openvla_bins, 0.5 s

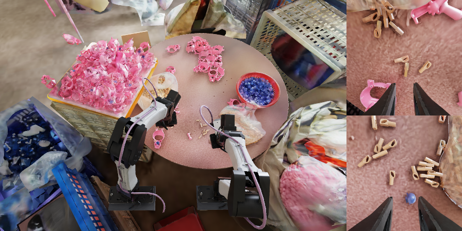R 218 122 968, -2 15 99, 98 -18 4, 30. L -37 44 1015, -2 33 94, 99 -11 6, 21. Camera 975, -2 -47 -88

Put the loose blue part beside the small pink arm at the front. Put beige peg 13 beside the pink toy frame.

138 133 130 118 134 133 89 131 125 139 111 136 126 59
